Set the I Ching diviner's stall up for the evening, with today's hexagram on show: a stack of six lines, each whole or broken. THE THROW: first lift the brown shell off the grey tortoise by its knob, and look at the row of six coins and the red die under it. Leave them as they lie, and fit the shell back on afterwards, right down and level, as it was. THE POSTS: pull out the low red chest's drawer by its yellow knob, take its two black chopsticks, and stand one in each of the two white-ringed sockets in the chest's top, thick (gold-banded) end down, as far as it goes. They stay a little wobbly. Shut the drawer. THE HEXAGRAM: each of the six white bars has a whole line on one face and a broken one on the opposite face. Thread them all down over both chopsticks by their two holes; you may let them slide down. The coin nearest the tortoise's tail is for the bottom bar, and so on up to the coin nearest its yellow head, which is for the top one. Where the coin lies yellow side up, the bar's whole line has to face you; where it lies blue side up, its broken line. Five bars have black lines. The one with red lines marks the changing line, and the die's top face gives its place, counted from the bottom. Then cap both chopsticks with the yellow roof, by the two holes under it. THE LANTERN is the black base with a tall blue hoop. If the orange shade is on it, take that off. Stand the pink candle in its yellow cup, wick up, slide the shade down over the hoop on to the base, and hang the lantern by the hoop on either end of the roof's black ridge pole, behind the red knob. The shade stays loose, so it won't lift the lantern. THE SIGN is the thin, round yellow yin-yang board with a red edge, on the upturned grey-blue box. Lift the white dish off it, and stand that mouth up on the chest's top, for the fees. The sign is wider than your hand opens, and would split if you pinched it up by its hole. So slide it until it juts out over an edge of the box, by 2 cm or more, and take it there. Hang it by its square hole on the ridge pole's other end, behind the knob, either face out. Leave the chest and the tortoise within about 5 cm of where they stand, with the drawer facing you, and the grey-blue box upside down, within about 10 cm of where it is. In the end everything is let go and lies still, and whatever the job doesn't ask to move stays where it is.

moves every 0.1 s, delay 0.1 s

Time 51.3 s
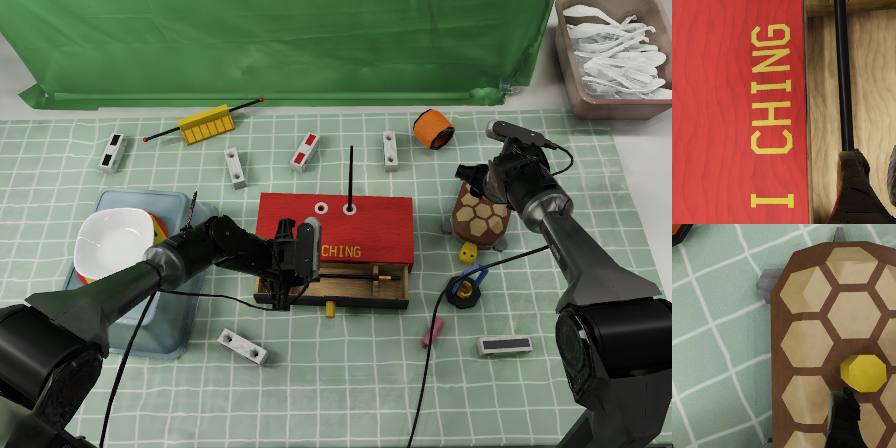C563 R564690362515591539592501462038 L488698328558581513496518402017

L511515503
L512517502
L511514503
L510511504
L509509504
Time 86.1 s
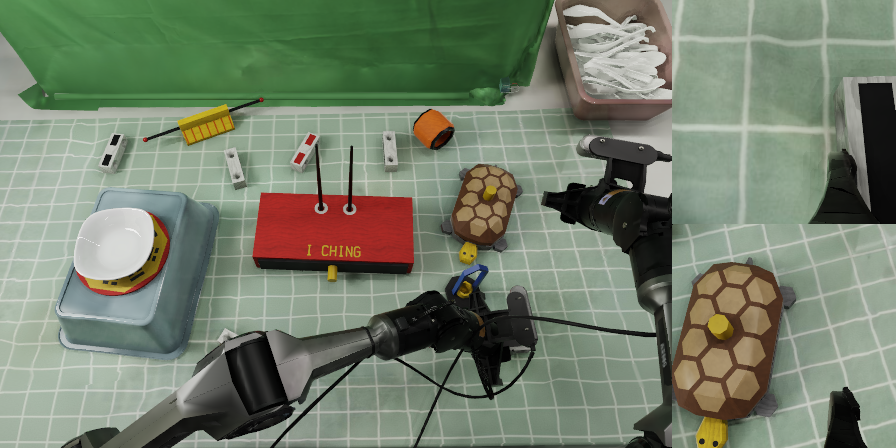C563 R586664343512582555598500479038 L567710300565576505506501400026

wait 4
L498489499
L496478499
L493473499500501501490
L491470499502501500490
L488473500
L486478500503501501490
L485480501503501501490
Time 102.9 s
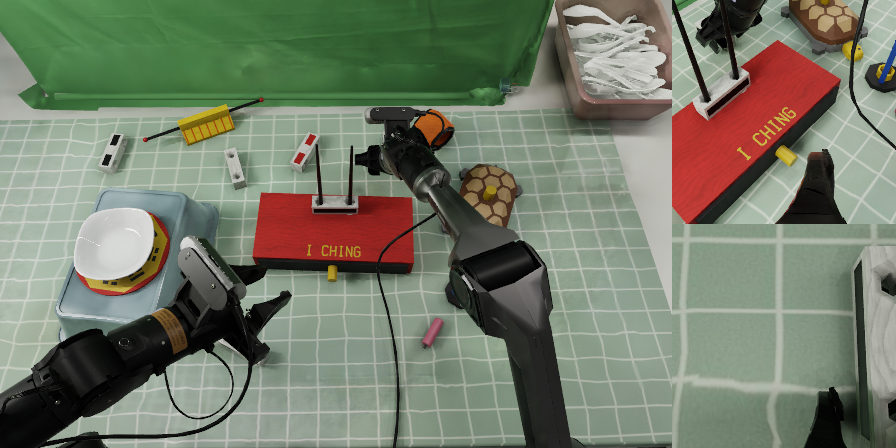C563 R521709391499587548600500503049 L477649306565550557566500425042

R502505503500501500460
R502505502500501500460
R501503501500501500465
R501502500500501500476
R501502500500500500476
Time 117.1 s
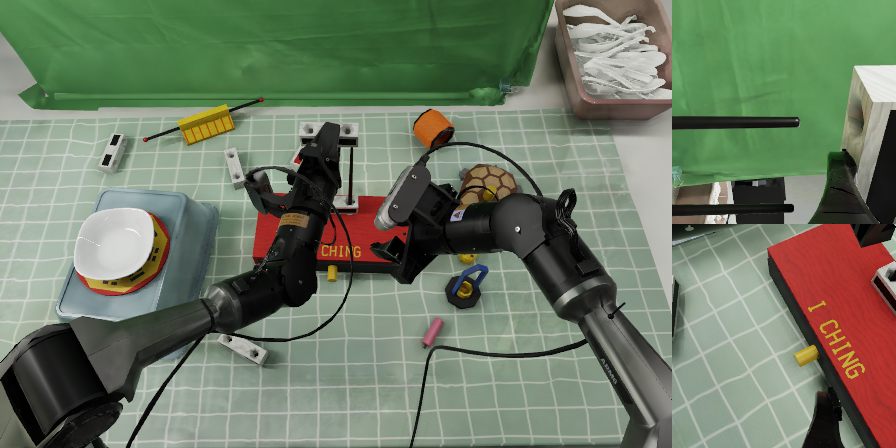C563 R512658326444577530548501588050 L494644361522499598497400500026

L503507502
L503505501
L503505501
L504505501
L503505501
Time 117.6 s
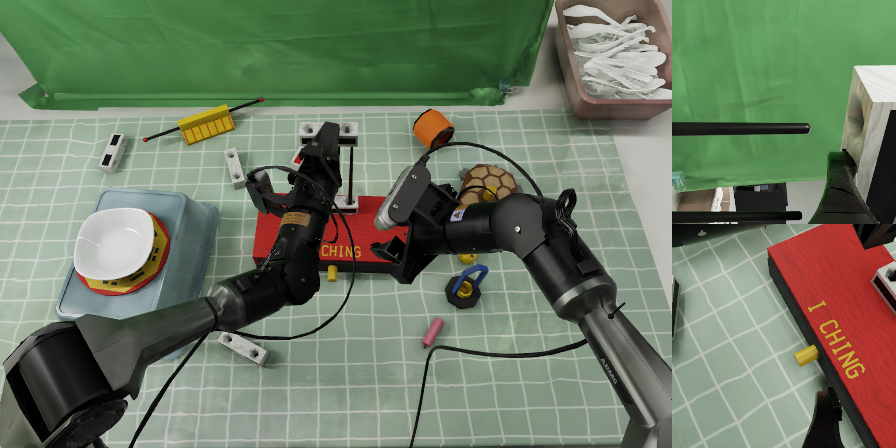C563 R512658326444577530548501588050 L494645361521499598498400500026

L502503500
L502502500
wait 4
L502503499
L503505498499501500490
L503507498
L503509498498501500490
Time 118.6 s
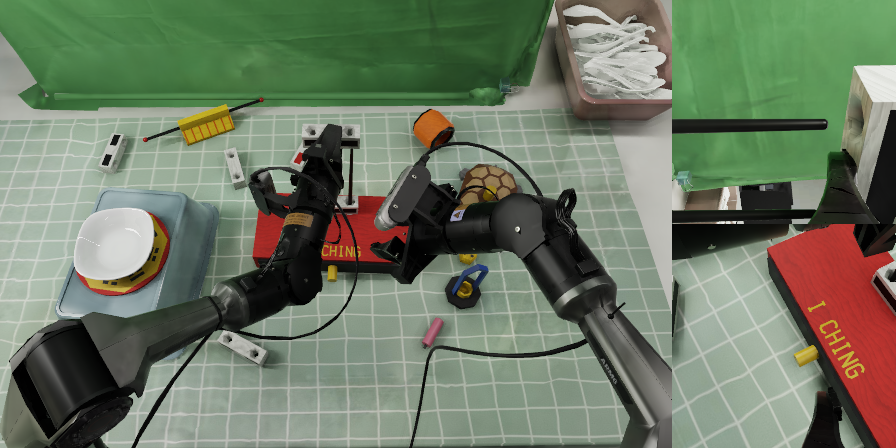C563 R512658326444577530548500588050 L495647361522500598499400500026

L502512499
L502513499
L501517499
L501518499
L500514499
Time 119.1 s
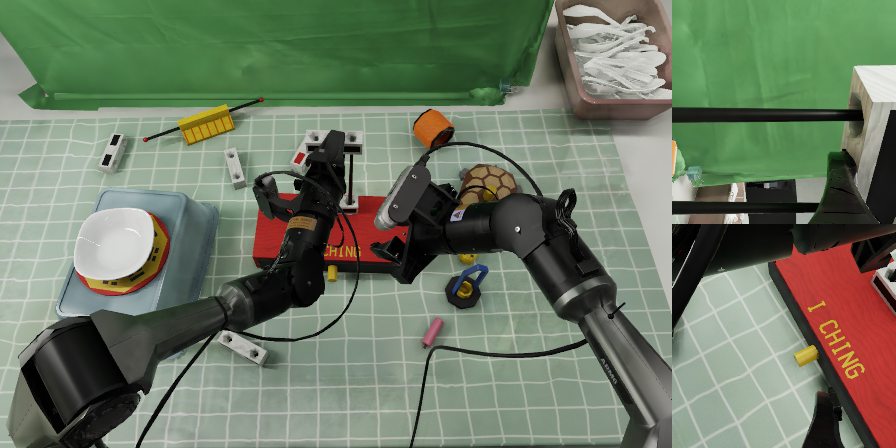C563 R512658326444577530548500588050 L496652361522502597499400503026

L499511499
L499509499
L498509499
L498510499
L498511500
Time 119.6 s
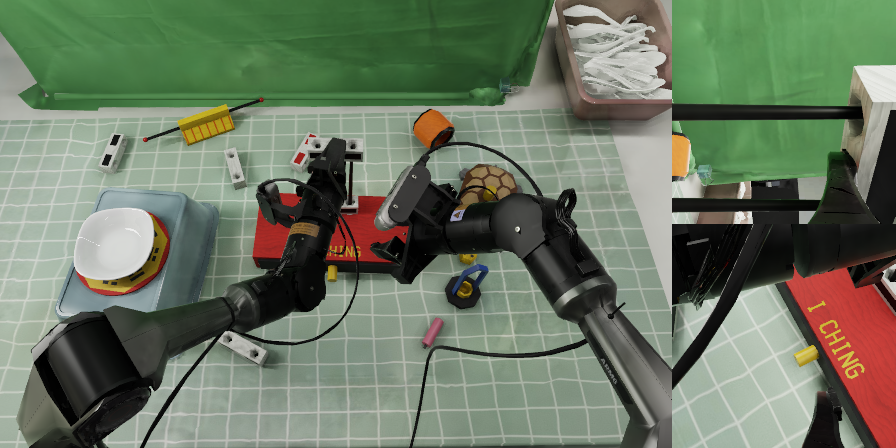C563 R512658326444577530548500588050 L497655361523502597499400503026

L498509500
L498506500
L497503500
L497501500
L497501499
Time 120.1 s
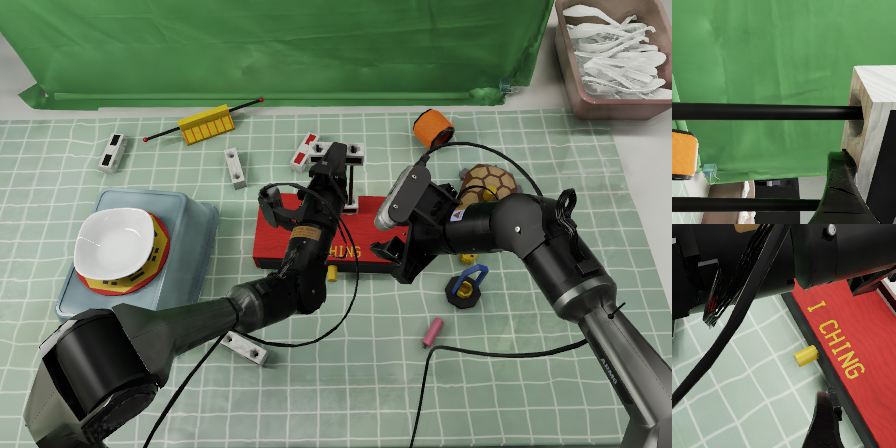C563 R512658326444577530548500588050 L497657361523502597499400503026

L497501499
L497501500
hold
hold
hold
hold
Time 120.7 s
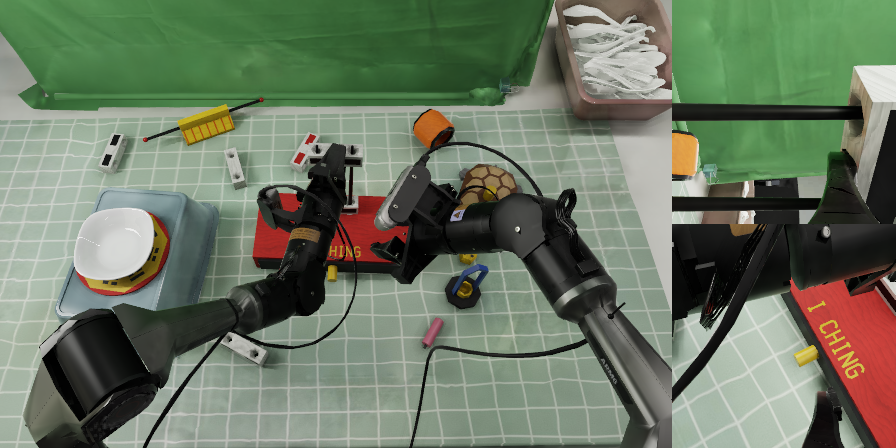C563 R512658326444577530548500588050 L496658361523502597499400502026

R503496495503507504500 L500500500500500500518
R506492489506513507500 L500500500500500500518
R507488486508517510500 L500500500500500500515
R506486486509519512500
R506486486509519513500 L496501486
R507487486510519513500 L491502472500500502500
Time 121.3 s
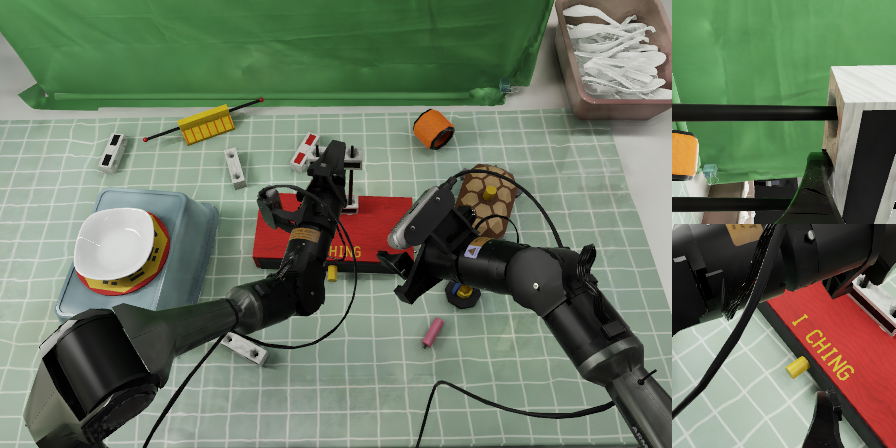C563 R515654320444566551566498575050 L496659361522502597500400502042

R508487486510519512500 L483505472498501507500
R508488487510518511500 L478504479498501510500
R506489492507513508500 L483501489498500508500
R503492498504507505500 L478506499497501513500
R500496500502502502500 L471510507495501518500
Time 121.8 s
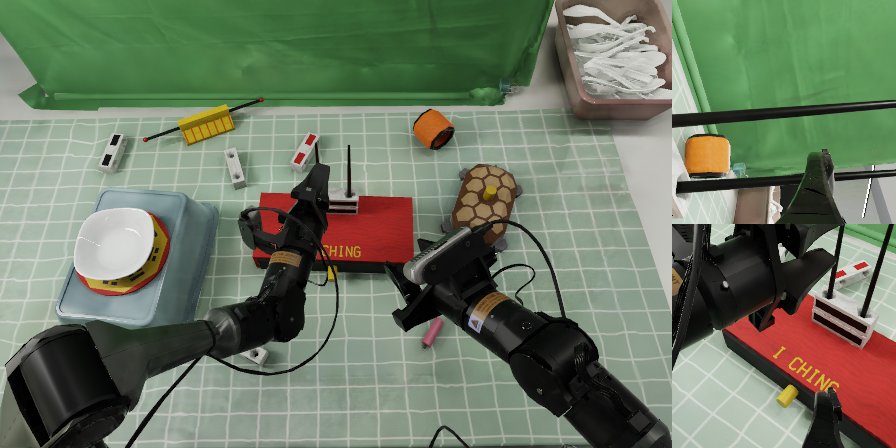C563 R518650315450552569581500558050 L487661354523508597513401505042

R499498500 L462513511494501522500
L461512511494502523500
L472508507495502518500
L472505507495502517500
L468504508496502518500
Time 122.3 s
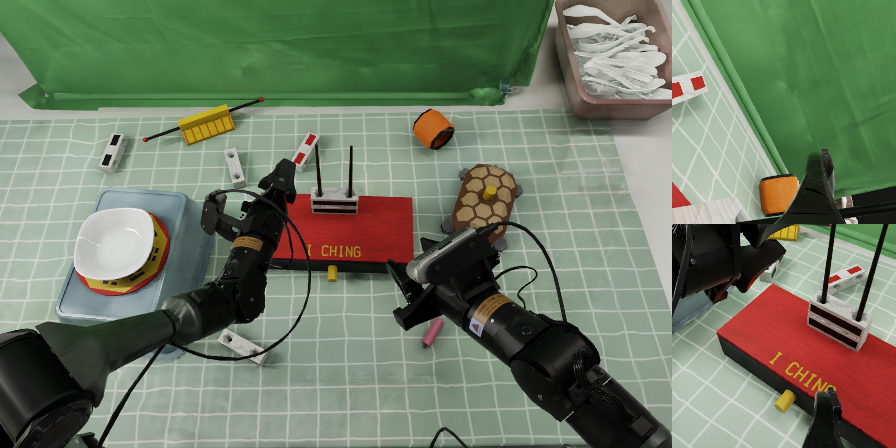C563 R518650315450552570581500558050 L474665358520518596537408510042

L469503508496502517500
L467501509496502517505
L465499510496502518505
L466499509497502517500
L465496510497502517500
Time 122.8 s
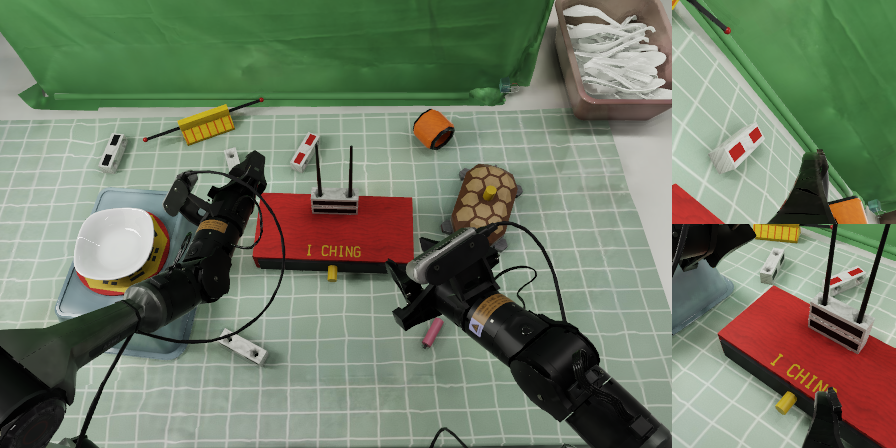C563 R518649315450552570581500558050 L458666363515527595558420514046

L464494511497502518500
L465492511497502517500
L465489513497502515500
L464487514497502513500
L462487514496502513500
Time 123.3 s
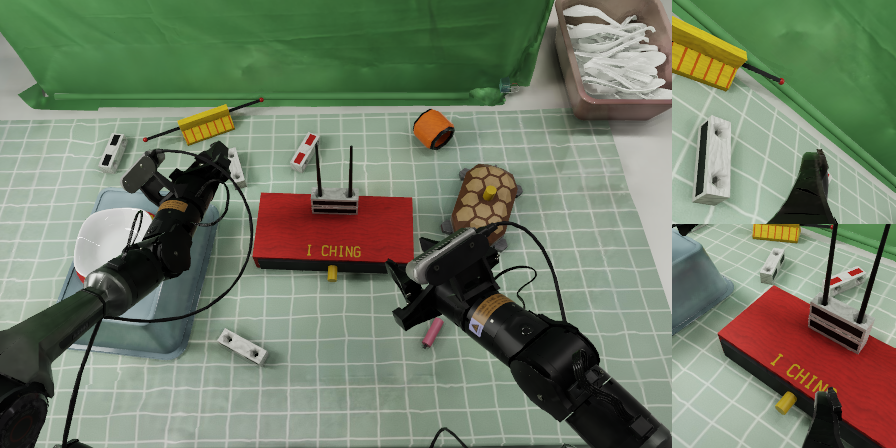C563 R518649315450552570581500558050 L442665369509534594574435517046

L474489509497502509500
L475490510496500506500
L471490512496499503500
L465489515495498502500
L471493512495498500500
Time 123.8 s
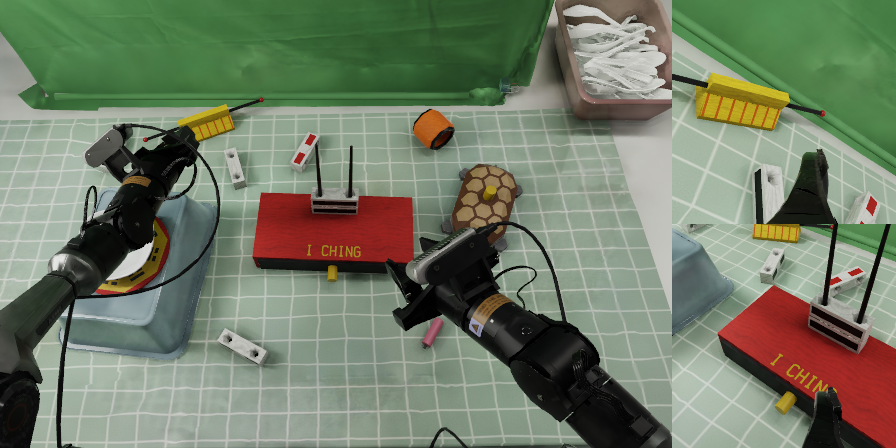C563 R518649315450552570581500558050 L428661374504539592580444520046

L472500513493499499505
L469505514491498498505
L463506516489498497500
L472505512492499497500
L474508512491502499500
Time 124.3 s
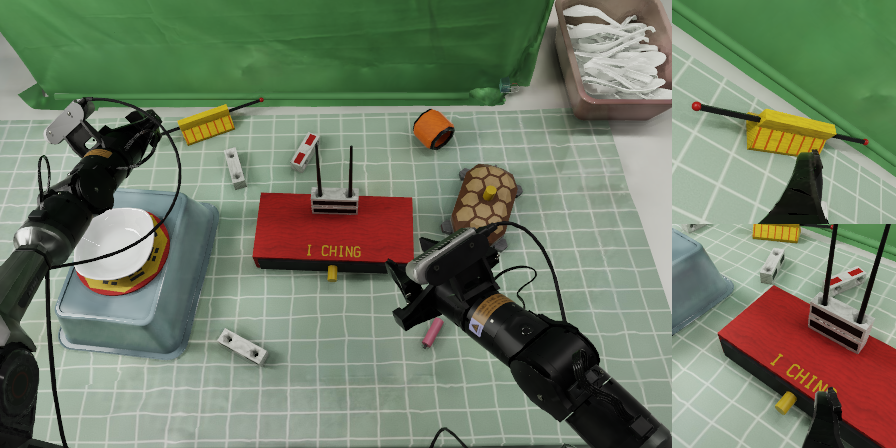C563 R518649315450552570581500558050 L413662381500549587579446530051

L472512513490503501500
L471513514489504503500
L470517513488508507500
L471521513487512511500
L474525511486516514500
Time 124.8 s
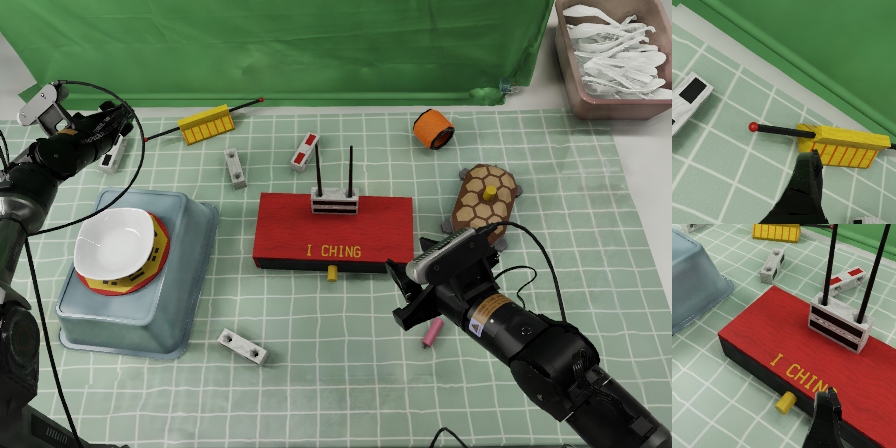C563 R518649315450552570581500558050 L401668386501560580584456532051

L477526509487517515500
L480528507487518516500
L481529507487519515500
L481532507487519514500
L481535506486519513500
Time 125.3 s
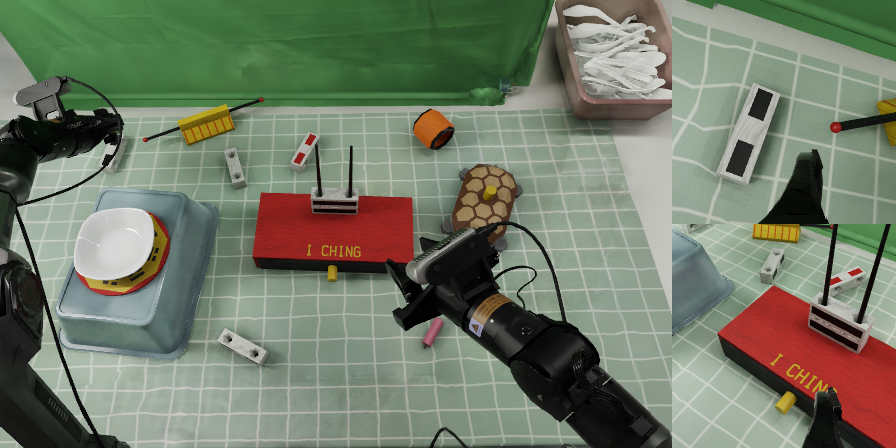C563 R518649315450552570581500558050 L390682391504575566598483514051

L483534505487518511500
L486531504489516509500
L489525502491514507500
L494515501495509504500
L496511501496507503500
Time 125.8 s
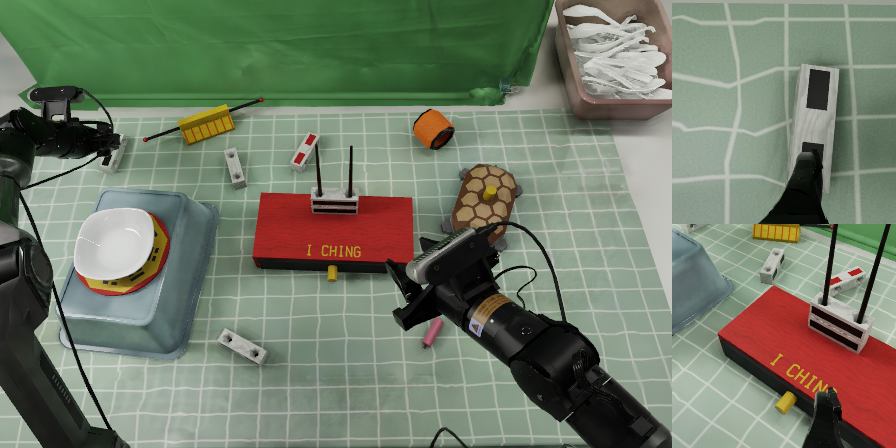C563 R518649315450552570581500558050 L385693393506583556600495498051

L496509502497507502500
L496509502496506502500
L496509501496506502500
L498508500497505501500
L498507500497505501500
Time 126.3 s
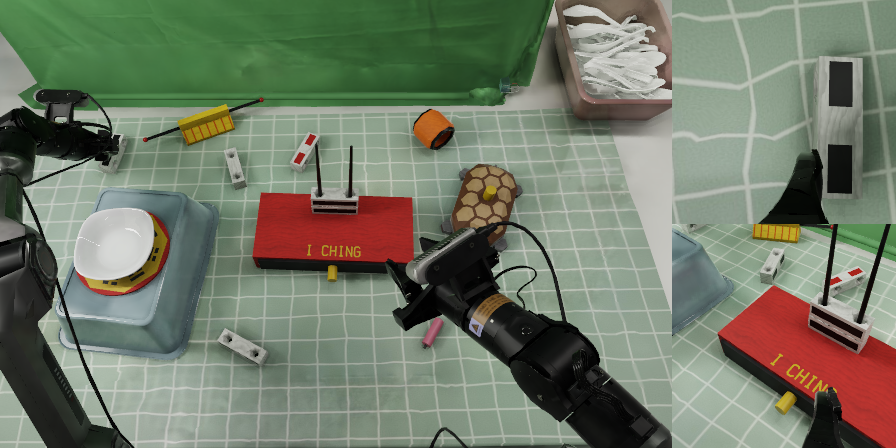C563 R518649315450552570581500558050 L382698394506585552599499490051

L498506500497504501500
L498506500497504501500
L499503500498503500500
hold
L502499499
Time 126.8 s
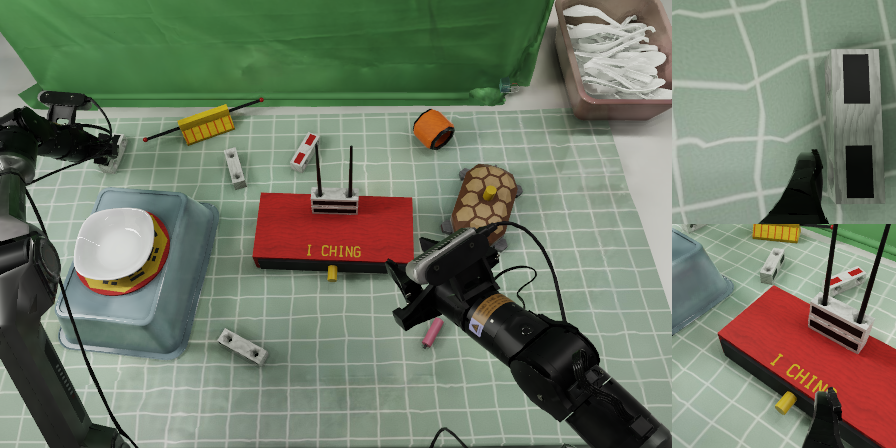C563 R518649315450552570581500558050 L381700394506586550599501487051

L502498499
L502498499
L502498499
hold
hold
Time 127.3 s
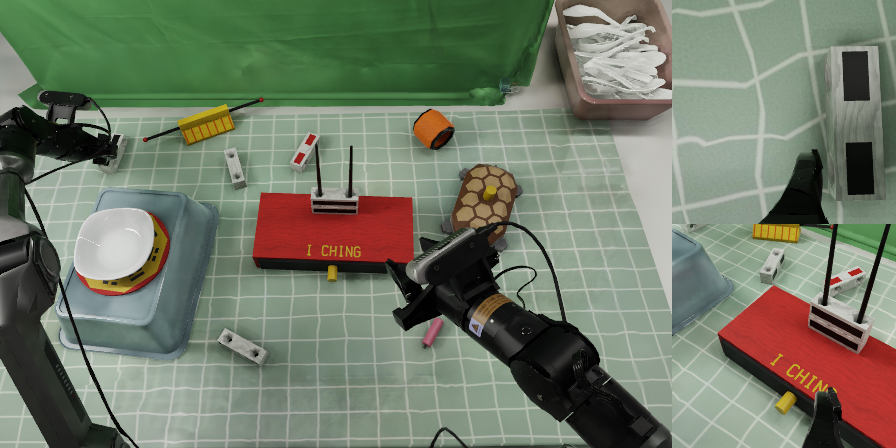C563 R518649315450552570581500558050 L381700394507587549599500486051

hold
hold
hold
hold
L501508505
L501515509
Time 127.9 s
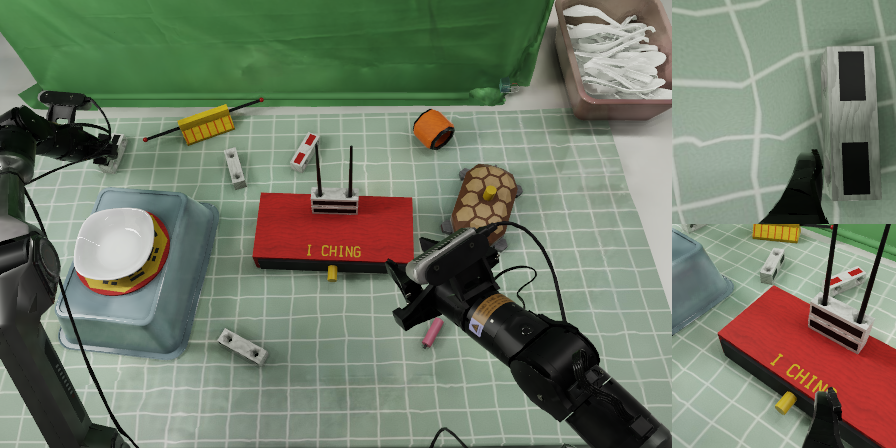C563 R518649315450552570581500558050 L381700394507587549599500486051

L502517510
L503517510
L502513511
L503509511
L504508510
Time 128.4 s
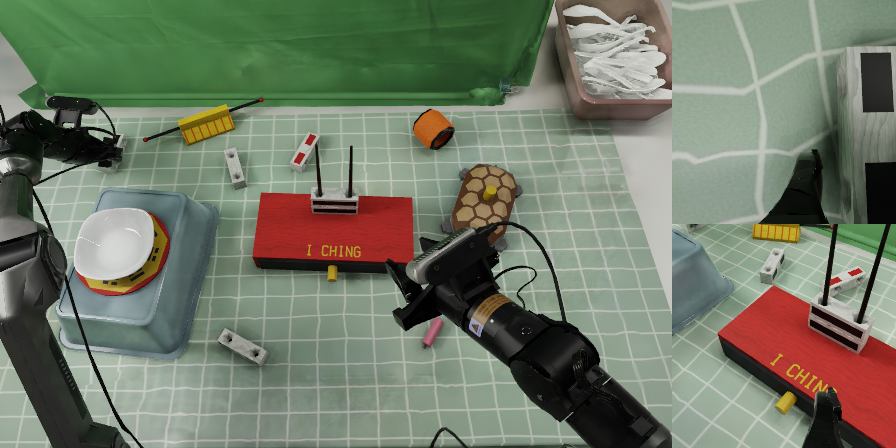C563 R518649315450552570581500558050 L381707397508587548599499486051

L504506507
L503505507
L503506508
L503507509
L503506507
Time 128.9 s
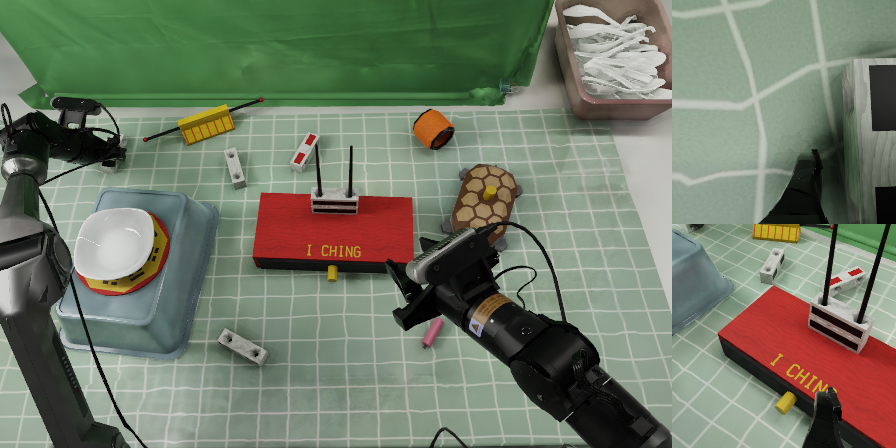C563 R518649315450552570581500558050 L381709399508587549599499486051

L504504505
L503501504
L503500503
L503500503
L502500503502500501460
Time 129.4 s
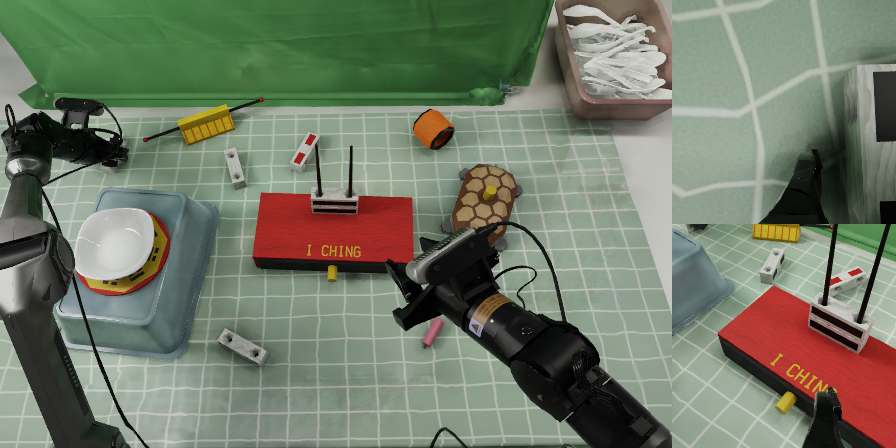C563 R518649315450552570581500558050 L382710399508587549599499486044

L502500502501500501460
L501501500501500501463
L501500499500500501475
L501500499500500500475
L501500500500500500475
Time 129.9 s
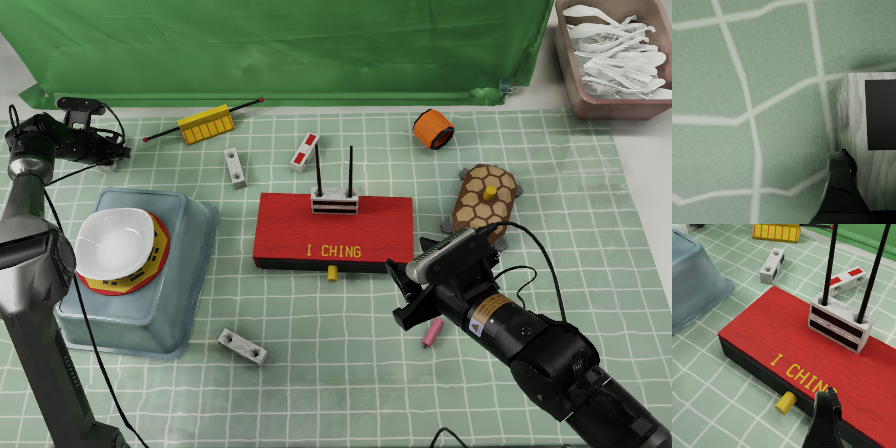C563 R518649315450552570581500558050 L382710400507586550599500486026

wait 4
L503485501501501501490
L505470502502503502490
L511458506506507506490
L514448510510510509490
L519444513513513513490
L521445513515515515490
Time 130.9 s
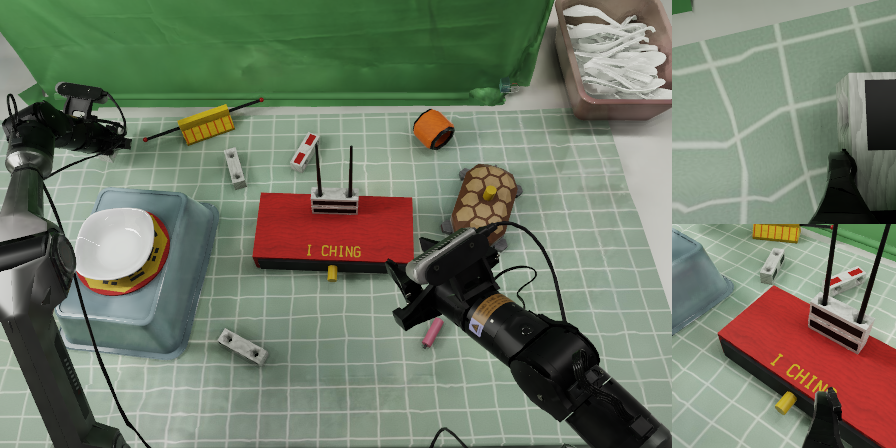C563 R518649315450552570581500558050 L387698402506583556597508478026

L523447511516515516490
L524448510516515516490
L524447508516515517490
L525446507516515517490
L526446504517514518490
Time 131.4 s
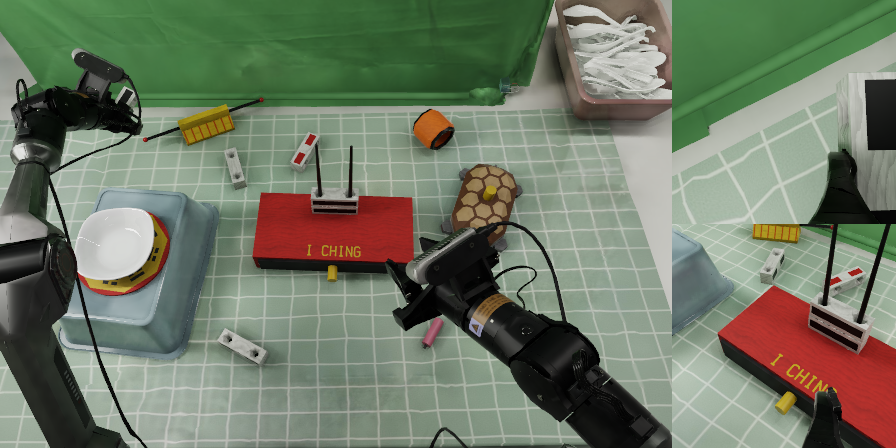C563 R518649315450552570581500558050 L399679405504571570586533461026

L527447502517514518490
L528447499517513518490
L528448498517513517490
L530447495517513517490
L532447493518513517490
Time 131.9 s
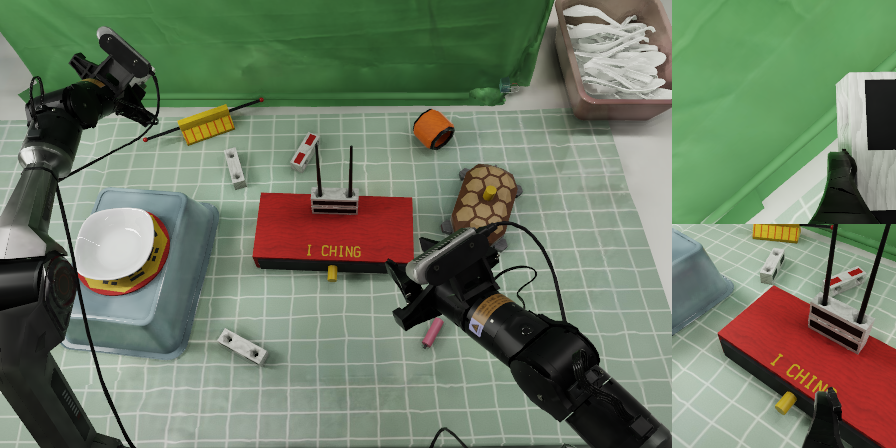C563 R518649315450552570581500558050 L413659404506554584565562455026

L537446490519512515490
L540445487520511514490
L544445483521510510490
L547446480521509508490
L542453480518508504490
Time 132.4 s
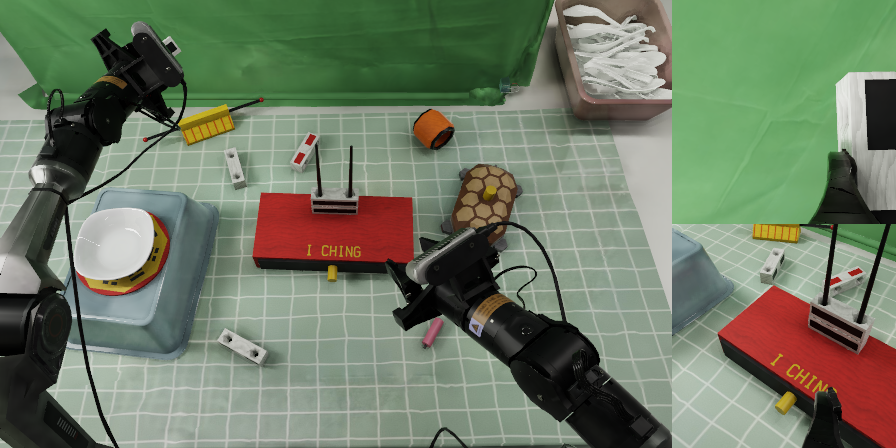C563 R518649315450552570581500558050 L430642398513536593548580463026

L538460481516507501490
L533466482514506501490
L522474487511503500490
L522477486510504499490
L526478484510504498490
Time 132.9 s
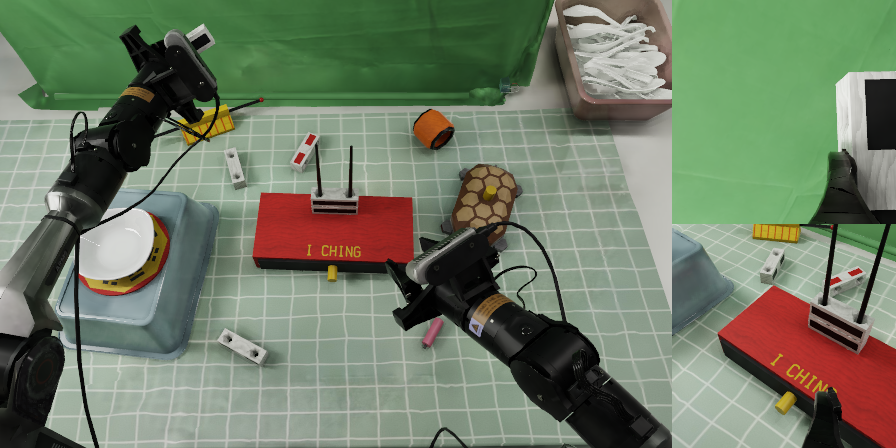C563 R518649315450552570581500558050 L446632390522520596543586472026

L532477481511506498490
L524479485510505498490
L525482484510505499490
L528485482510506500490
L534486479510507500490
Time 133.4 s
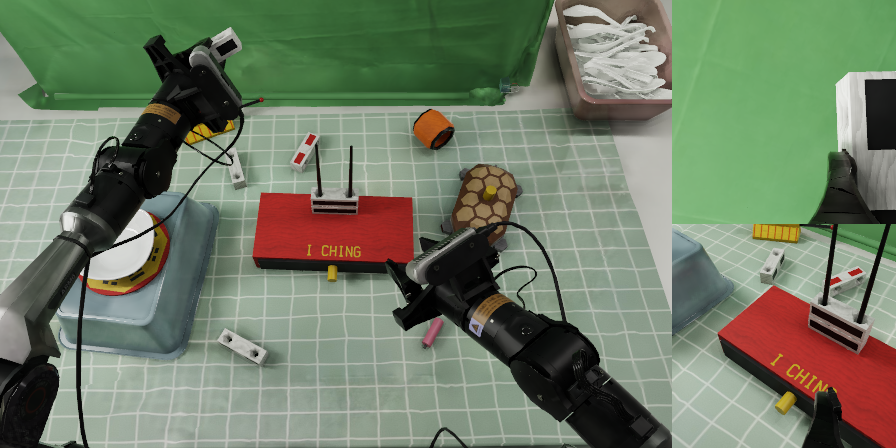C563 R518649315450552570581500558050 L459628382530510595541588477026

L525486484508505500490
L524489484509505503490
L527493482510505505490
L533496479511506506490
L523495485509504504490
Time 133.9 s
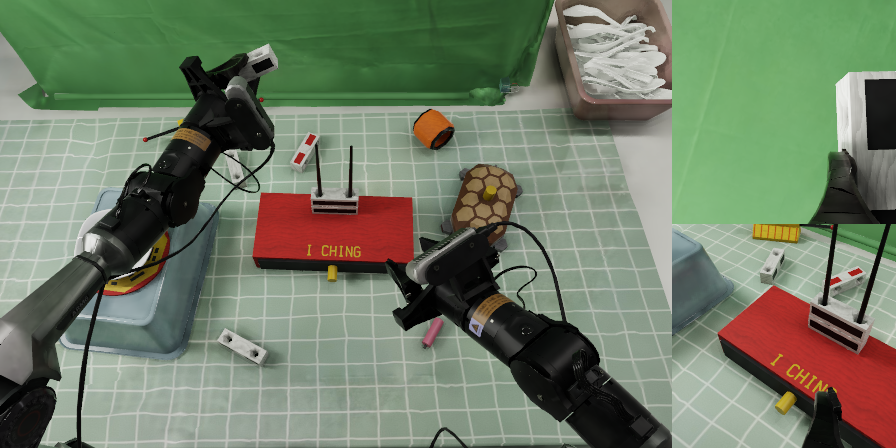C563 R518649315450552570581500558050 L471629375539504592535592482026

L522498486509504506490
L524502485509505508490
L530506483510506510490
L532511483510506512490
L531516486510506512490
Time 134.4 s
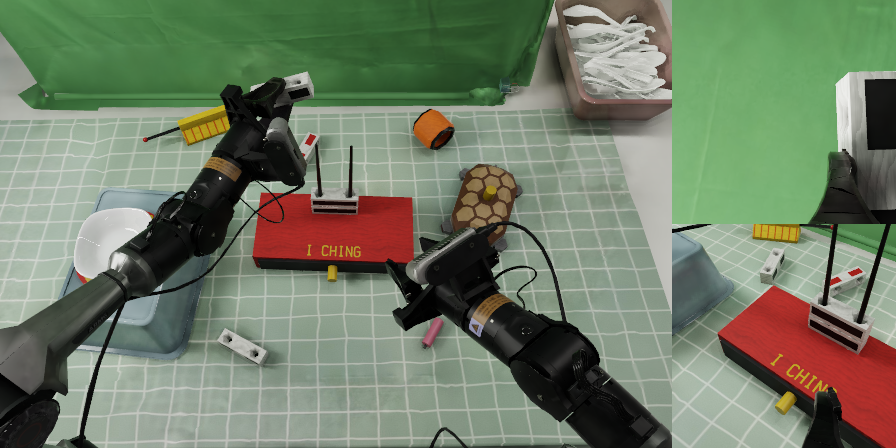C563 R518649315450552570581500558050 L482632367547499588523597489026

L527518490508504512490
L522520493506503510490
L518517495506503509490
L514515497505502507490
L511511499504501505490
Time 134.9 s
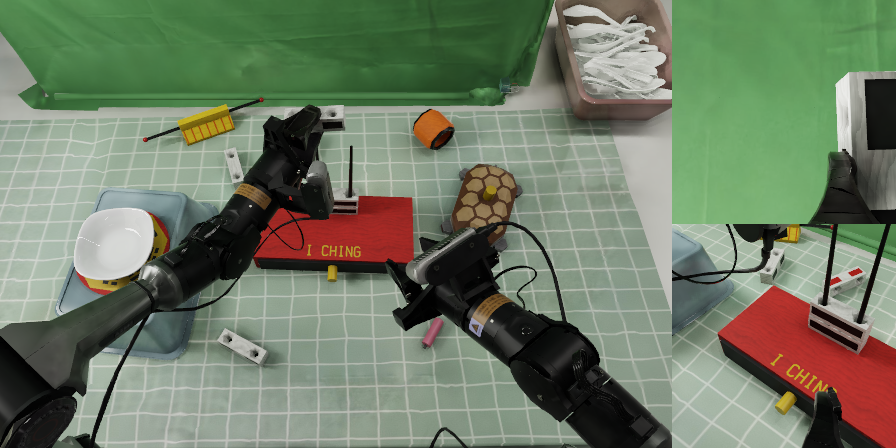C563 R518649315450552570581500558050 L492640362553499585509599496026

L509509499504501505490
L507507500503501504490
L506507501503501503490
L506507501502500503490
L507507501502500503490
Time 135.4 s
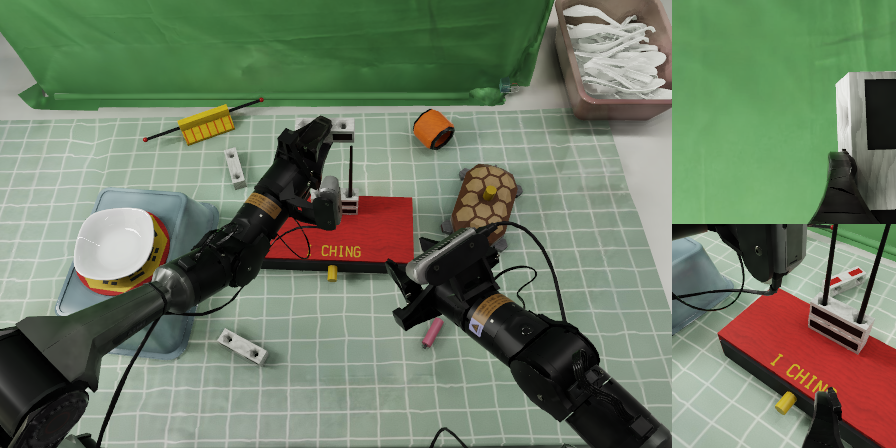C563 R518649315450552570581500558050 L495643361554499584504600499026

L506507501502501503490
L504506502502500503490
L502504502
L502501502
L501500503
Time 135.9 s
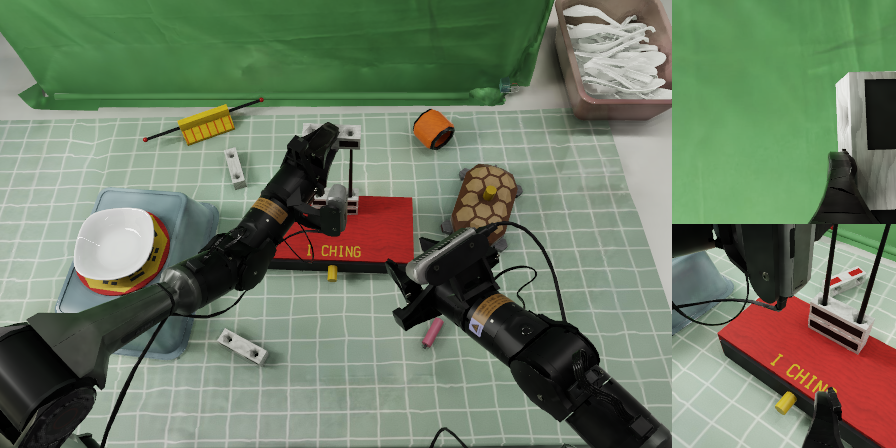C563 R518649315450552570581500558050 L497645360555500583500600500026

L500500503
L499500503
L499500503
L500500503
L499499503
L499498502
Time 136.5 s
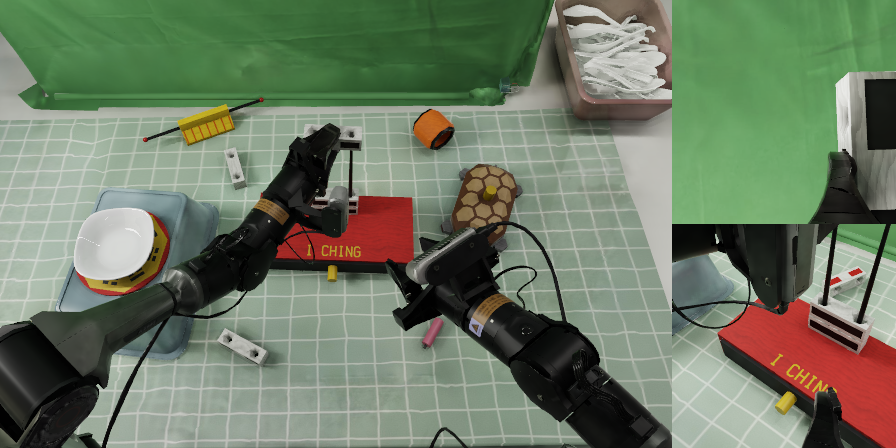C563 R518649315450552570581500558050 L497646361555500583500600500026

L499497502
L499497502
L499498501
hold
hold
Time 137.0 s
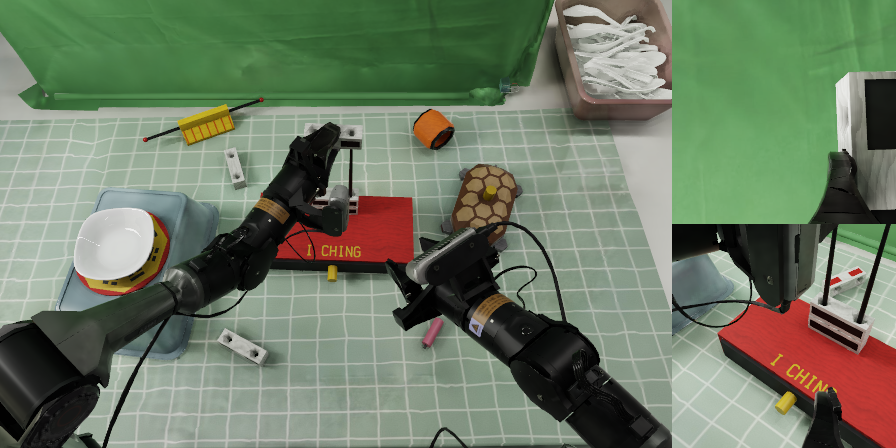C563 R518649315450552570581500558050 L497645361555499583500600501026

hold
L499503499
L499506498498499500490
L499509498
L498514498
L500518498
L501520498
L502517498
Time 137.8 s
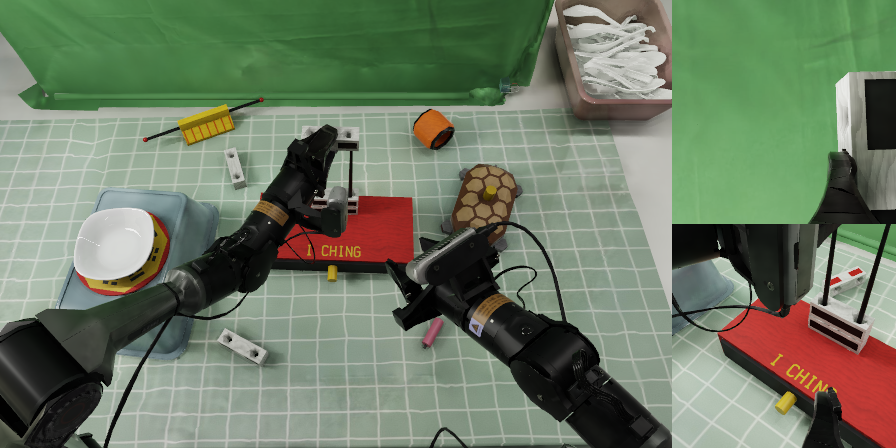C563 R518649315450552570581500558050 L496649361553499585500600500026

L502515498
L502514497
L502513497
L502514497
L503514497
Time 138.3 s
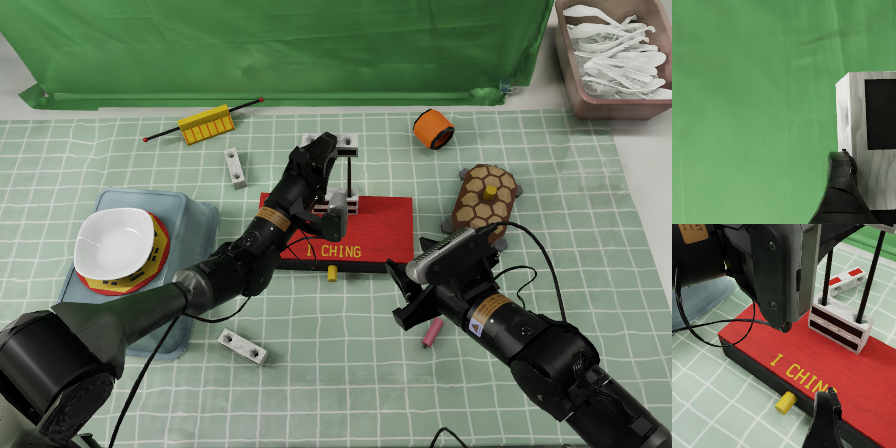C563 R518649315450552570581500558050 L496653362553500585501600500026

L503513497
L502509497
L502507497
L502505496
L502505497
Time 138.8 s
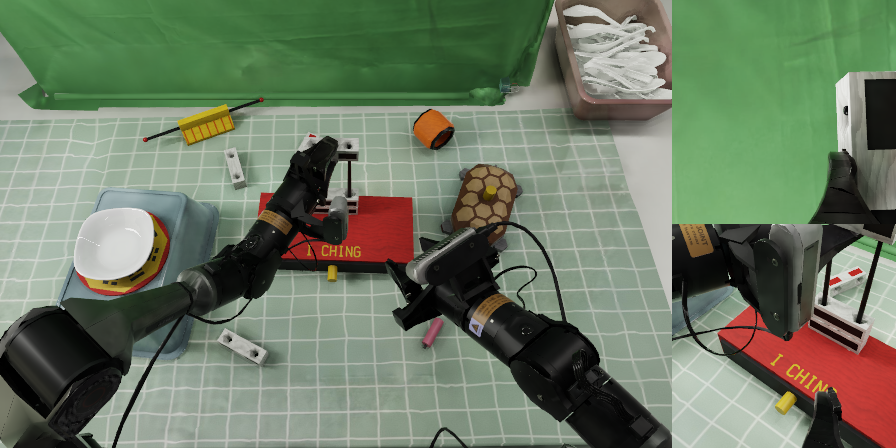C563 R518649315450552570581500558050 L496655362553500585501600500026

L502505497
L502505497
L501504497
L501503498
L501501499
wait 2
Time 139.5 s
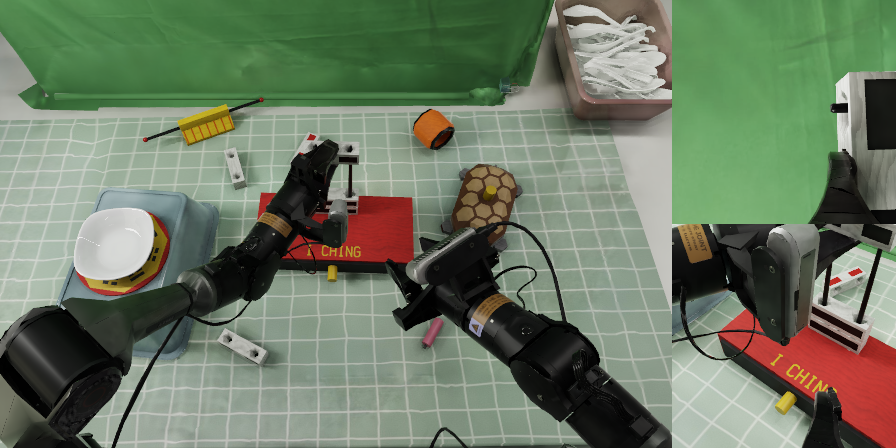C563 R518649315450552570581500558050 L496656361554501584500600499026

L501500499500499500518
L501500499500499500518
L500500500500499500515
hold
hold
hold
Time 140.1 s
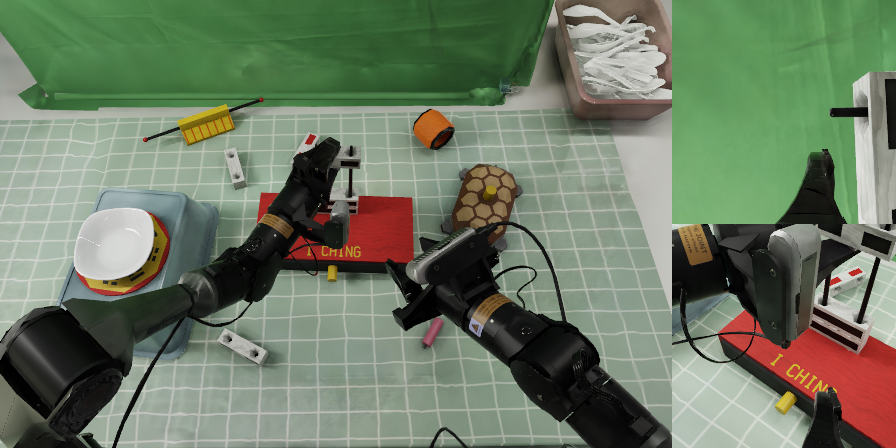C563 R518649315450552570581500558050 L497656361554501584500600499042

hold
hold
hold
L493497488500500499500
L486495476500501498500
